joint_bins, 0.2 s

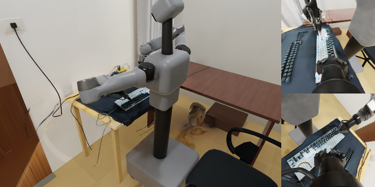R joints -128 -36 93 129 27 -12 -52, 281 -32 103, -6 41 -91, 65 71 28, 20. L joints 146 12 -91 -129 -39 14 46, 240 93 36, -12 -64 -76, -98 19 0, 0. Camera -585 946 831, 55 -65 -53, -76 -65 0

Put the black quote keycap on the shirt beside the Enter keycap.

137 95 119 131 115 133 124 55 128 128 128 128 128 128 128 0
